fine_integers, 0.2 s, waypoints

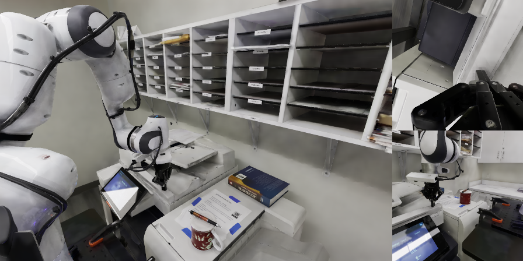R 464 155 68, 0 -1 -100, 96 28 0, 0. Camera 11 -460 616, 70 63 -34, 67 -74 -1
46426,15528,6835,18800,25047,-92,0

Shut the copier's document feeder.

46439,15931,6299,18819,25233,-74,4
